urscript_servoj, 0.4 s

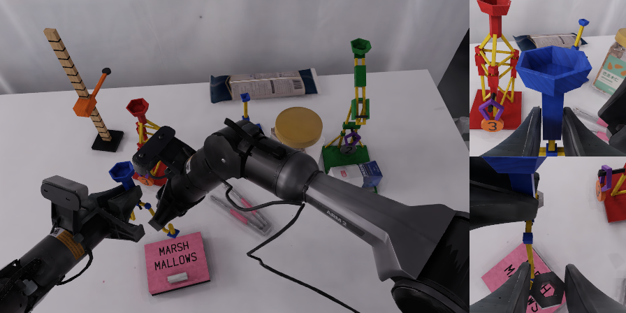R joints 53 114 -98 20 49 -19, 305 126 164, 15 54 -83, 86 -49 -17, 26. L joints -1 74 -19 52 -43 -49, 316 191 176, 82 -49 -31, -45 -87 18, 13. Camera 3 5 707, 58 1 -82, -4 -100 -4
servoj([0.9211, 1.9947, -1.7077, 0.3539, 0.8553, -0.3387]) # right
rq_move(192) # right
servoj([-0.0117, 1.2891, -0.3337, 0.9109, -0.7530, -0.8522]) # left
rq_move(223) # left

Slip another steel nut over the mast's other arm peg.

servoj([0.9292, 1.9686, -1.5575, 0.5652, 0.7034, -0.6284]) # right
rq_move(205) # right
rq_move(228) # left
